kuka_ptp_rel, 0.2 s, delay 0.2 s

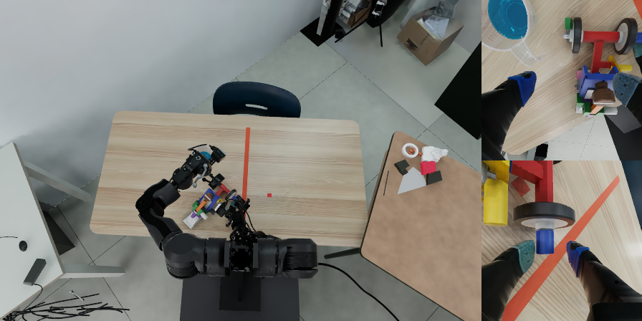R joints 7 4 -70 62 -26 -35 -38, 250 29 43, 82 10 -56, 52 -54 66, 32. L joints -57 -38 69 82 -62 -3 77, 327 136 165, 11 -7 -99, -69 -72 -3, 78. Camera -41 -6 1324, 35 1 -94, 2 -100 -1

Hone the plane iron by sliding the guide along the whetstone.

R: PTP_REL {A1 0.43, A2 0.26, A3 0.05, A4 0.61, A5 -0.80, A6 0.27, A7 -1.99}
R: GRIP(32.5)
L: GRIP(78.9)
